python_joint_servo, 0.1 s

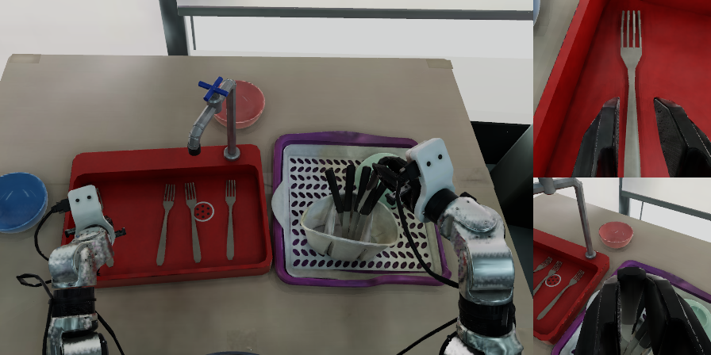R joints -68 -74 6 11 56 64 37, 385 -216 318, 81 47 -34, 51 -86 4, 17. L joints -54 38 1 31 -52 63 32, 419 276 56, 64 23 -73, 34 -94 0, 24. Camera 12 2 885, 52 -6 -85, -3 -100 6
right.servo_j([-1.183, -1.292, 0.107, 0.193, 0.980, 1.125, 0.637])
right.gripper.move(0.017)
left.servo_j([-0.938, 0.660, 0.025, 0.533, -0.899, 1.105, 0.558])
left.gripper.move(0.024)

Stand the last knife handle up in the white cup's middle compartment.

right.servo_j([-1.171, -1.275, 0.105, 0.197, 0.986, 1.137, 0.611])
right.gripper.move(0.000)
left.servo_j([-0.922, 0.659, 0.013, 0.543, -0.887, 1.079, 0.532])
